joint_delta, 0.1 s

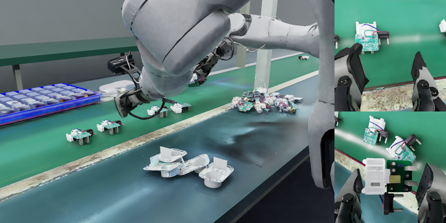R joints -50 -70 73 -71 -34 -4 68, 557 -156 124, 39 57 -72, 27 -82 -51, 75. L joints 51 -47 -23 -92 17 32 -1, 524 178 96, 83 -20 -52, -13 -98 17, 61. Camera -154 734 355, 65 -69 -31, -73 -69 0

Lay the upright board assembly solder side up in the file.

R529467518524536563540482 L536514468493493410552501
